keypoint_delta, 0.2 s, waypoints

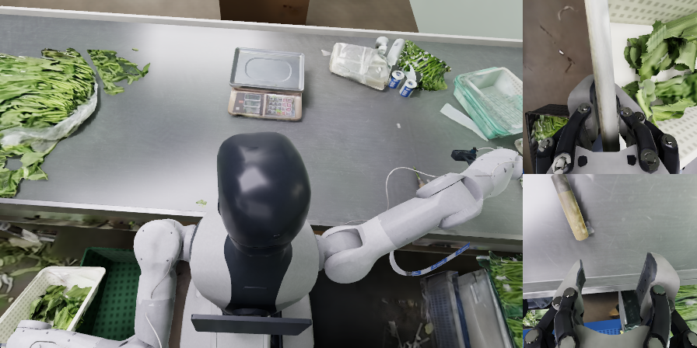R 749 990 460, 12 98 17, 99 -10 -8, 63. L -722 1107 -59, -55 83 -11, 4 15 99, 7. Camera 1117, 2 89 46, 100 -2 0

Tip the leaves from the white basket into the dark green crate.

R500500500496501500505500499 L502522515496492465496488481
